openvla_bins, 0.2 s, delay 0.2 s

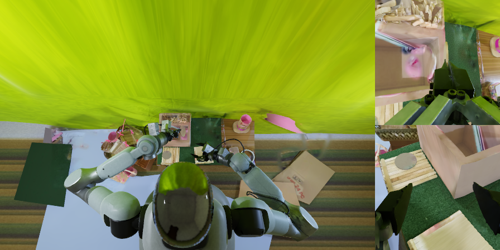R 40 142 1158, -75 -15 64, 45 -82 34, 67. L -42 29 1126, 46 -21 86, 87 -9 -49, 1. Camera 1243, -1 -37 -93

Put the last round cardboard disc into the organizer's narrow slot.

102 135 134 119 145 134 179 100 128 131 133 102 131 0
